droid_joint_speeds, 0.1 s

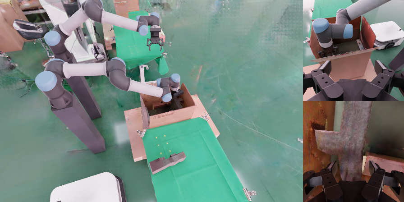R joints -191 3 24 -121 -89 70, 901 -282 30, 8 0 -100, -99 -15 -8, 62. L joints -193 -31 49 -106 -140 92, 796 1 403, -20 -74 -65, -97 26 0, 85. Camera 430 -1066 1187, 18 57 -80, 96 -30 0

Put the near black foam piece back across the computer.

[-0.05, -0.68, 0.74, -0.06, 0.00, -0.05, 0.27, 0.00, 0.00, 0.00, 0.00, 0.00, 0.00, 0.00]
